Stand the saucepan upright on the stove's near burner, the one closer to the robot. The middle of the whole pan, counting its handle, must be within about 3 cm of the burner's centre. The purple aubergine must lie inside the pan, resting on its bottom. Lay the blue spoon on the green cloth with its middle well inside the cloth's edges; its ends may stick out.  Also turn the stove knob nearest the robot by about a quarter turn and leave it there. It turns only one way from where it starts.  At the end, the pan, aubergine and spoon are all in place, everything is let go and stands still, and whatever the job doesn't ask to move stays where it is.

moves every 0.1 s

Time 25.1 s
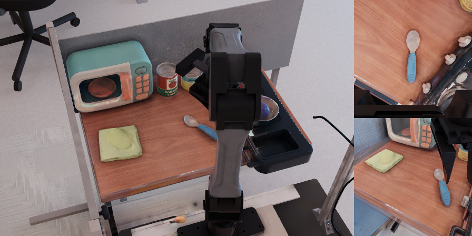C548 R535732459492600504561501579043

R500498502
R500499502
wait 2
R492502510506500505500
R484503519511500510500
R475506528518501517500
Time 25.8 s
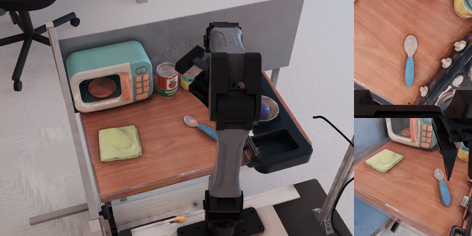C548 R533732462489599509561499579043

R467508532522501523500
R472514525522501522500
R479516521520503519500
R485523515514503513500
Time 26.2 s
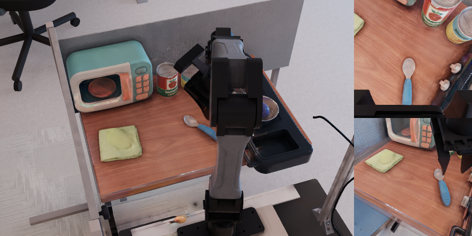C548 R527737467473593524561497579043

R487529512508503509500
R488531508504502506500
R490534503501502505500
R492534496497501504500
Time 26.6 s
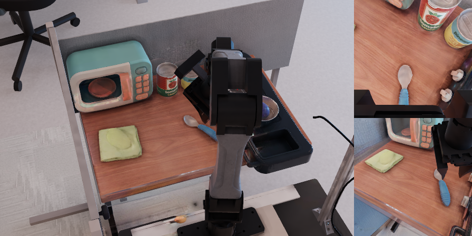C548 R525745470470590531563495578043

R492531490495501503500
R493521491496501503500
R493514493497501503500
R494512493497501503500
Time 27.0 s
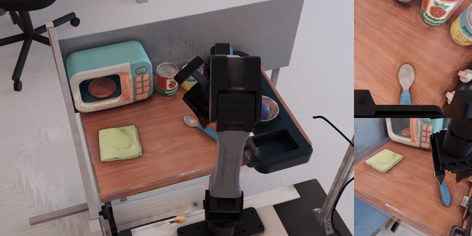C548 R525748469469590530562496578043

R494512493497501503500
R494512492497501503500
R494512492497501503500
R494510492497501503500
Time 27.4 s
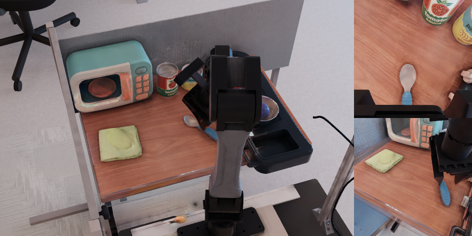C548 R524750468468590529563497578043

R496506495498501502500
R497502498
hold
hold
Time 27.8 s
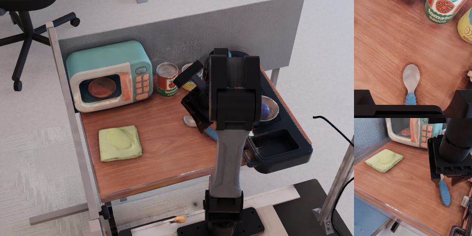C548 R523751468467590528564499577043

hold
hold
hold
R501499500500500500464
R501499500500500500464
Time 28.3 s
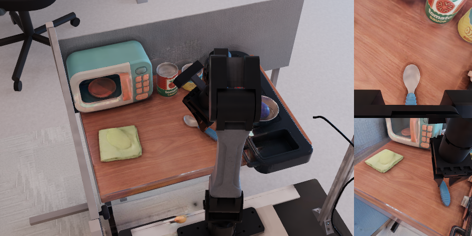C548 R523751467467590528564499577023

R501499500500500500478
R501499500500500500491
R501499500500500500491
R501499500500500500491
R501493494497500500490
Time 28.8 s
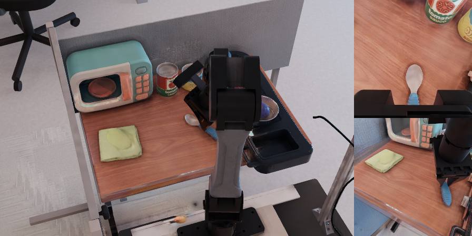C548 R523751467467590528564499577017

R501487487494501500490
R501469489494507500490
R501451493495514499490
R481440499500524499490
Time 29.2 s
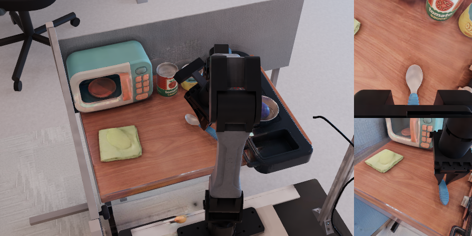C548 R522745465468591525569504573017

R462438500504532499490
R438459491504533500490
R429480486502533501490
R428495483501532500490
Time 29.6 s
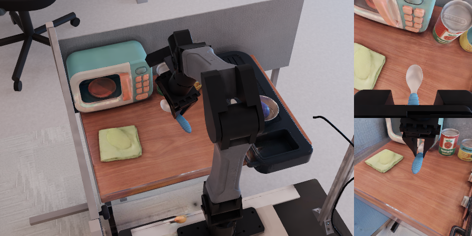C548 R500734461473590533582503558017

R430502484501531499490
R434504489503528499490
R436505495503525500490
R444507505506519501490
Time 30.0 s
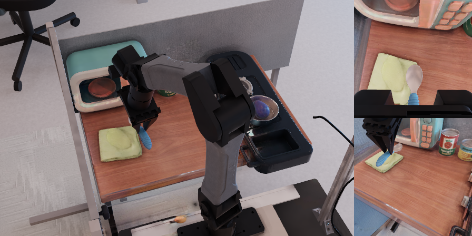C548 R477738452481592533590502544017

R450508512508513503490
R467516514508509503490
R479522514507507502490
R491521512505505500490
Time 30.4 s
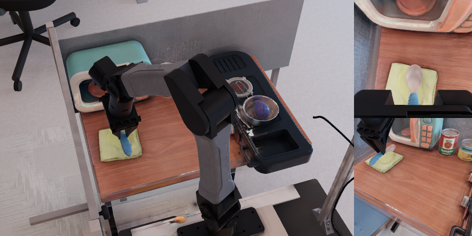C548 R467744452482591537592503538017

R501521506503504498490
R503515503502503497490
R502508503502502498490
R500503505503502499490
